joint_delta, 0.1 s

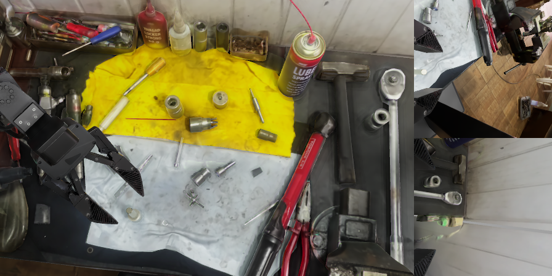R joints 1 -17 -18 -136 8 73 45, 487 -333 199, 79 21 -58, 27 -96 2, 103. L joints 6 61 -11 -125 13 6 -80, 235 147 148, -29 -68 -67, -92 40 -1, 53. Camera 173 -10 848, 28 9 -95, 31 -95 0

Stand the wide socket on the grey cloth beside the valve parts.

L504507509490508508498501
